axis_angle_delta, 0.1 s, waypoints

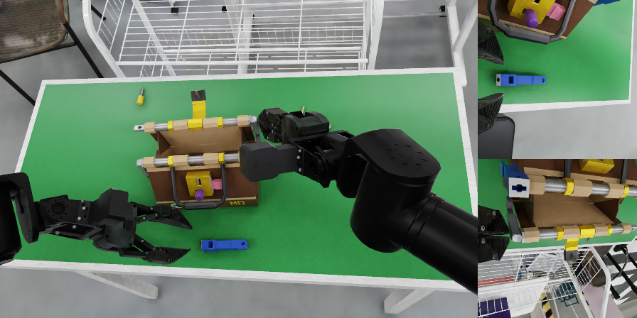R 555 -87 194, 58 56 -59, 72 0 70, 0. L 345 54 109, 6 -70 -71, -100 -9 0, 40. Camera 157 -198 915, 40 19 -90, 10 -98 -16

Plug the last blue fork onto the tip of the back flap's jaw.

right position: 0.0 0.0 0.0; rotation: -0.57 0.57 -0.59 0.5
left position: 0.1 -0.4 -0.9; gripper: 4.1
